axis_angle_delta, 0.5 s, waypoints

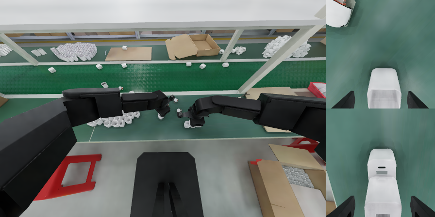R 430 -155 76, 0 0 -100, 100 0 0, 59. L 503 38 52, 2 -1 -100, -77 -64 -1, 55. Base. Camera 216 24 602, 50 0 -86, 0 -100 -1

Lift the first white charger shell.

right position: 0.3 0.0 0.2; rotation: -0.08 -0.87 0.49 0.4; gripper: 6.0
left position: -0.5 0.0 -1.7; rotation: 0.35 0.91 -0.20 0.7; gripper: 5.1
base: 0.0 0.0 0.0
